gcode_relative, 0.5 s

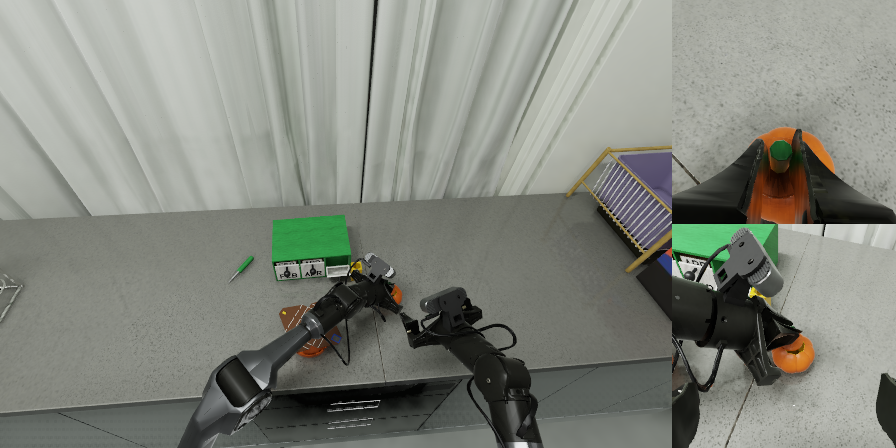R 272 -235 212, 81 26 -53, 32 -95 3, 95. L 413 -198 74, 52 -61 -60, -76 -65 1, 11. Camera -50 -27 854, 66 -4 -75, -7 -100 0

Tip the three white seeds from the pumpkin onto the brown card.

T1 G91 G1 X-3.6 Y2.5 Z3.9 A0.0 B-0.3 C0.8 S96.4
T2 G91 G1 X0.3 Y-1.9 Z-1.9 A-0.2 B-0.3 C0.0 S0.0
